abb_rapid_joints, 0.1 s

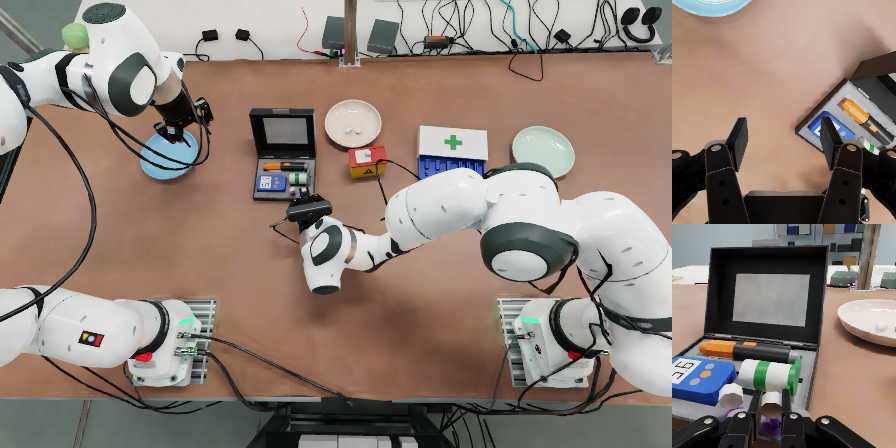R joints 54 60 24 -89 -118 111 141, 403 153 50, 92 21 -33, 21 -98 -4, 20. L joints -13 -3 2 -133 0 130 -49, 489 426 231, 0 0 -100, 61 -79 0, 61. Camera -11 32 940, 33 2 -95, -1 -100 -3
T_ROB_R: MoveAbsJ [53.9,59.6,23.8,-89.0,-118.3,110.6,140.7], vmax, fine, tool0;
T_ROB_R: g_MoveTo 19.7;
T_ROB_L: MoveAbsJ [-13.2,-3.0,2.2,-133.1,-0.4,129.8,-49.2], vmax, fine, tool0;
T_ROB_L: g_MoveTo 60.7;

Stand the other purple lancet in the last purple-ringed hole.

T_ROB_R: MoveAbsJ [53.5,59.1,24.1,-89.3,-118.0,111.6,140.3], vmax, fine, tool0;
T_ROB_R: g_MoveTo 33.6;
T_ROB_L: MoveAbsJ [-13.5,-1.9,1.9,-132.0,-0.3,130.2,-48.5], vmax, fine, tool0;
T_ROB_L: g_MoveTo 20.3;
